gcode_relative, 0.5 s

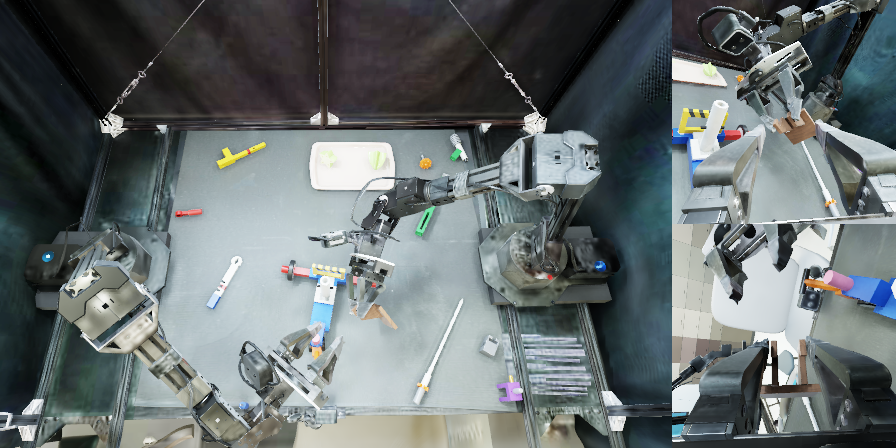R -133 -63 156, -90 34 -29, 38 25 -89, 32. L -182 -5 187, 77 -64 3, -57 -65 50, 49. Camera -319 -5 974, 41 -2 -91, -2 -100 2

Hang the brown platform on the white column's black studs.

T1 G91 G1 X0.1 Y12.4 Z19.0 A18.0 B5.3 C-7.4 S0.0
T2 G91 G1 X0.0 Y0.0 Z0.0 A0.0 B0.0 C0.0 S49.3
